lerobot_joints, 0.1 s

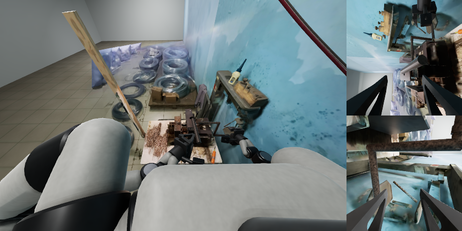R joints 34 29 22 -115 -60 -22 -19, 472 -318 146, 88 16 -45, 46 -2 89, 56. L joints -5 68 -79 -145 -69 29 9, 313 -24 308, 69 -69 -22, -29 1 -96, 59. Torso joints 720. Base. Camera 62 61 741, 69 0 -72, -1 -100 -1
{"right_j1.pos": 34.3, "right_j2.pos": 28.7, "right_j3.pos": 22.3, "right_j4.pos": -115.3, "right_j5.pos": -59.8, "right_j6.pos": -21.9, "right_j7.pos": -19.1, "right_grip.pos": 62, "left_j1.pos": -5.3, "left_j2.pos": 68.4, "left_j3.pos": -78.5, "left_j4.pos": -144.9, "left_j5.pos": -69.0, "left_j6.pos": 28.8, "left_j7.pos": 9.2, "left_grip.pos": 65, "t1.pos": 720.0, "forward.pos": 0.0, "left.pos": 0.0, "turn_left.pos": 0.0}

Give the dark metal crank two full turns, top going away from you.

{"right_j1.pos": 34.5, "right_j2.pos": 29.2, "right_j3.pos": 22.3, "right_j4.pos": -113.8, "right_j5.pos": -59.9, "right_j6.pos": -23.2, "right_j7.pos": -17.2, "right_grip.pos": 62, "left_j1.pos": -5.3, "left_j2.pos": 68.4, "left_j3.pos": -78.5, "left_j4.pos": -144.9, "left_j5.pos": -69.0, "left_j6.pos": 28.8, "left_j7.pos": 9.2, "left_grip.pos": 66, "t1.pos": 720.0, "forward.pos": -0.1, "left.pos": 0.0, "turn_left.pos": 0.0}
